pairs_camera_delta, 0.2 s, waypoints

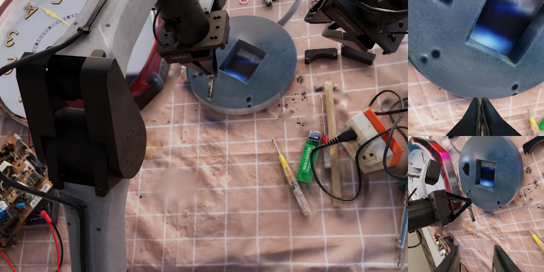R 143 -139 560, -39 1 92, 77 56 31, 27. L 12 -108 744, 34 50 80, 93 -6 -36, 3. Camera 692, -21 -42 -88

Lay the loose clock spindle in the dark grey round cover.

R: position x=+0 y=+1 z=+2 rotation rx=-0.5 ry=+0.1 rz=+0.4 grip=+1 | L: position x=+2 y=-15 z=+11 rotation rx=+7.5 ry=-0.1 rz=+14.1 grip=-3
